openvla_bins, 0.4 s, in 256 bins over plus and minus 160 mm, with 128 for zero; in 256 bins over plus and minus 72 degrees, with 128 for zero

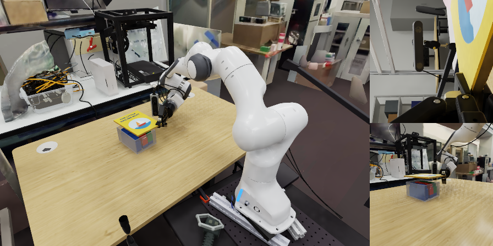R -127 8 1032, -25 55 -80, 2 82 57, 9. Camera 693, 0 -84 -55

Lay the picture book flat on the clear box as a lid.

127 134 127 128 128 129 0
